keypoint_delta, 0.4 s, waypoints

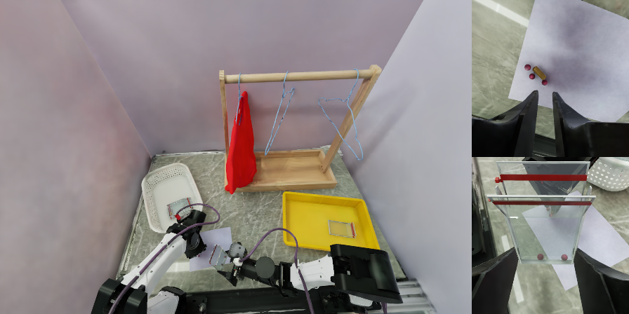R -71 789 177, -93 20 32, 33 0 94, 66. L -186 848 228, -14 97 21, 87 2 49, 16. Camera 893, -2 75 66, 100 3 0

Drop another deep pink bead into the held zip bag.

R500500500504500512496500488 L498522501499503490509504492
